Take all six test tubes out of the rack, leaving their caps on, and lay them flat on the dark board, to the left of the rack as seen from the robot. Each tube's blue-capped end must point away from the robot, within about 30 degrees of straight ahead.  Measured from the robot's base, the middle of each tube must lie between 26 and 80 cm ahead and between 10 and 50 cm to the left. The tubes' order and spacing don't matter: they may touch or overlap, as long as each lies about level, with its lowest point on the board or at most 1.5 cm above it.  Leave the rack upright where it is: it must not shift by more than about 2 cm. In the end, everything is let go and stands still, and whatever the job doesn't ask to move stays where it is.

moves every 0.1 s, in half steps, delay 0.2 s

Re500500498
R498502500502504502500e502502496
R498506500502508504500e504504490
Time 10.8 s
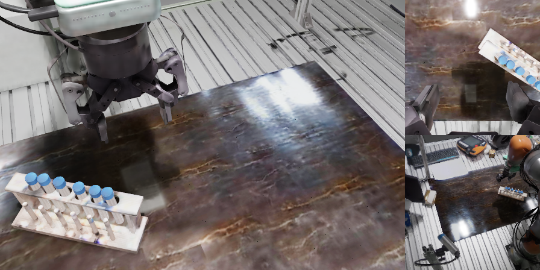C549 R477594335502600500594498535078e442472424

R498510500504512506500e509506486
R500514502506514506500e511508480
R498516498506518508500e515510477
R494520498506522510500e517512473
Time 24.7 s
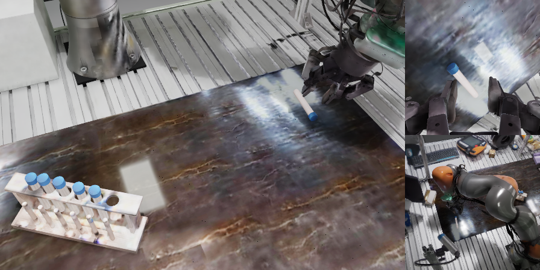C549 R560631393473593526591533476038e503508416

R448506448489520516500e493504482
R423506424485530521500e487508469
R400508403479536527500e484510461
R381506392474542533500e480512453
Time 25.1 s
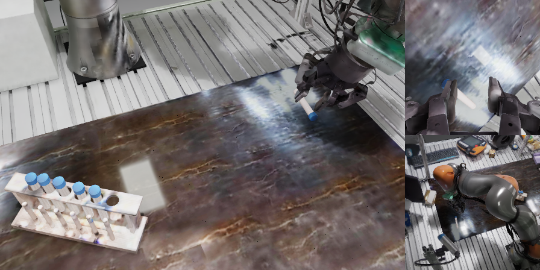C549 R554631386469592523586538465038e502509414

R365502390472548535500e476516449
R355498387470550537500e472516447
R341490387466552538500e469516444
R337486392462552540500e467518444
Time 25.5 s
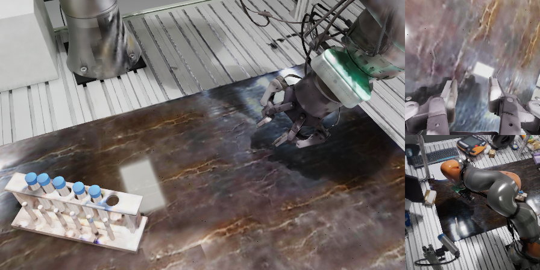C549 R529632364453587517559545432038e498511405

R334478402462550540500e462516446
R342476417464546538500e462518448
R351472427464544536500e462516452
R367472440466538532500e464514458
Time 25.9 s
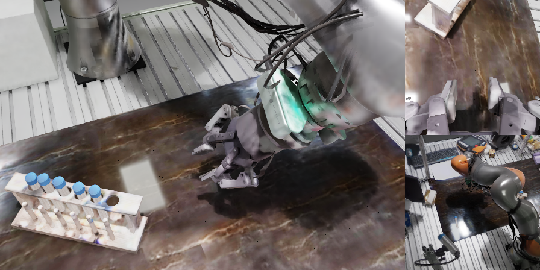C549 R496627343435575514516532407038e492515395

R382474453469532529500e468510464
R403476466475526523500e471508471
R429482479483518517500e479508479
R459490488492512510500e487506485
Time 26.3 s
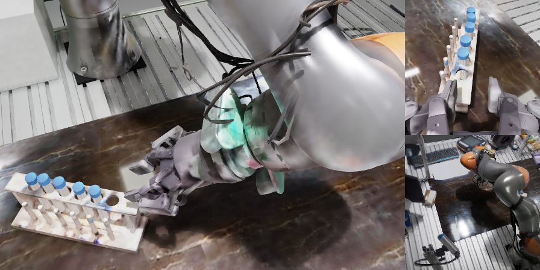C549 R468620330422561515484505401038e485517387

R482498497498504504500e494504494
R494500498
hold
hold
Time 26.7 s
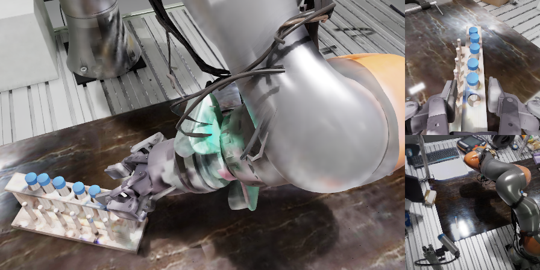C549 R463619328420558517480500402038e483518385

hold
R492508502
R484516503
R478520507
R478520505
R476518505
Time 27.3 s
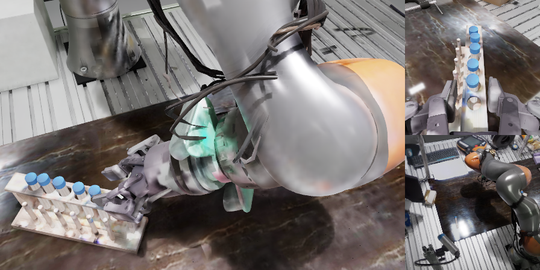C549 R461621329420558517480500402038e483518384

R476518505
R484512503
R490506502e508500506
R492504500e508500506
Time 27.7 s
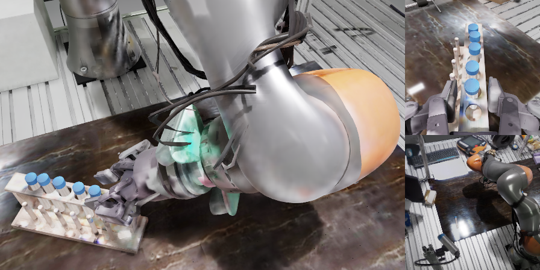C549 R457625330420558517480500402038e481517384

R494502500
R498502502
R498500502500500500462
R498498502500500500462
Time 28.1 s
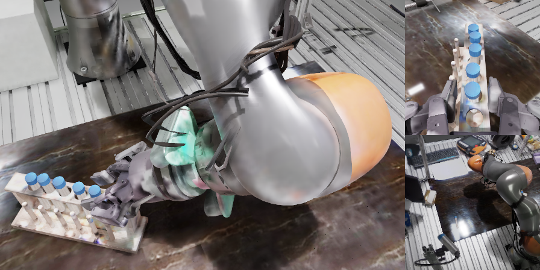C549 R455626330420558517480500402038e482517384

R498496500500500500464
R500496500498500500479
R500484500498500500482
R500472500500500500482
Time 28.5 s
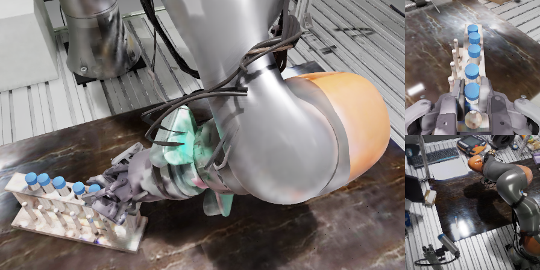C549 R455626330420558517479500402019e482516385

R500466498500500500482
R500466498
R500466498
R500466500
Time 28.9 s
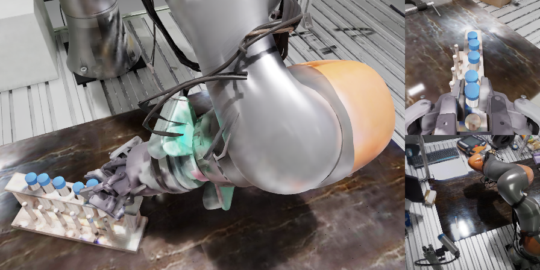C549 R455622330420558517480500402019e481514386

R500472500
R500472500e507488514
R500470500e509488516
R500466500
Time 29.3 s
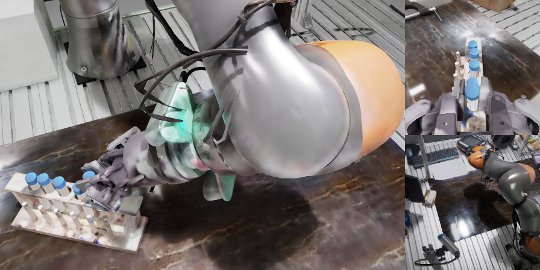C549 R455616330420558517480500402019e480511387

R500466500
R502466500
R502466500
R502472498
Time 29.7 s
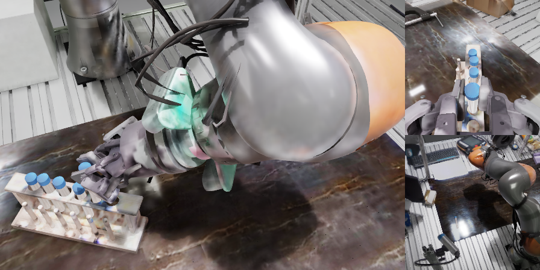C549 R455611330420558517479500402019e481509390

R502474500504494494490
R502474504510488490490
R504472508515480485490e480450535
R503472512519474481490e472442541
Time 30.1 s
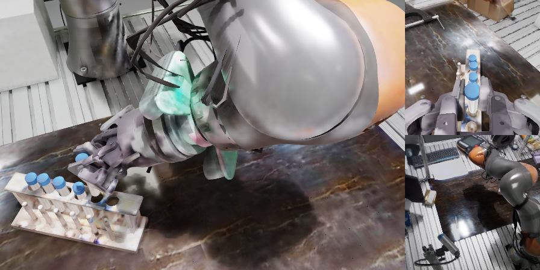C549 R455606330421559516482503402019e479505392

R502476510509486488490
R502488504
hold
hold
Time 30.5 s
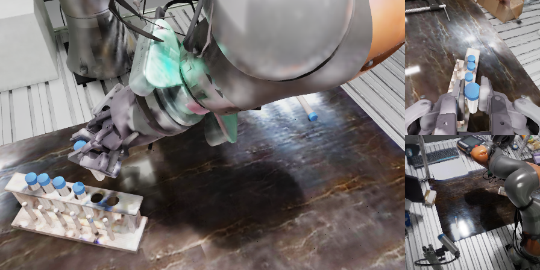C549 R455601332425565512495513401019e475498397

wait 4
R510506502504498498490e502500500
R537520512510490490490e510502504
R575538523519480483490e520504511
R612550537527468475490e529506517
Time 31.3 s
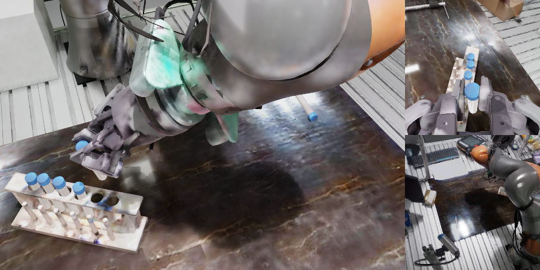C549 R458603333427567513498517401019e476498398

R644562553535460470490e537508522
R665568568538454466490e543510524
R680570584540450462490e545512530
R687564603542446460490e546512534
